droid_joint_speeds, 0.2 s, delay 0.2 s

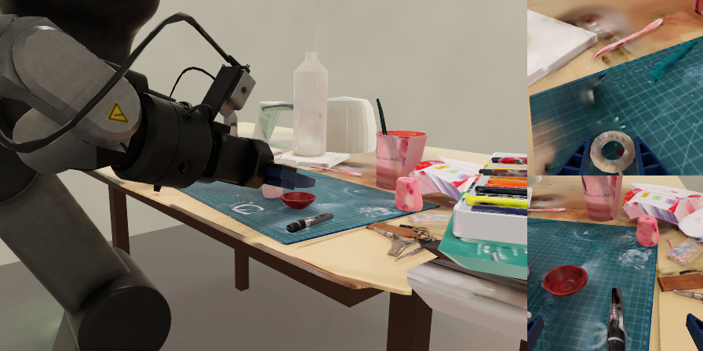R joints 65 -28 8 -127 12 -24 -68, 183 -234 89, 92 24 -31, 25 -97 0, 100. L joints 12 37 -26 -113 -7 10 59, 382 162 27, 85 -37 -37, -41 -91 -1, 30. Camera -142 -729 222, 51 83 -22, 85 -52 0

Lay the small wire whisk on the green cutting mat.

[0.00, 0.00, 0.00, 0.00, 0.00, 0.00, 0.00, 0.00, -0.01, -0.05, 0.00, 0.10, -0.02, -0.08, 0.01, 0.88]
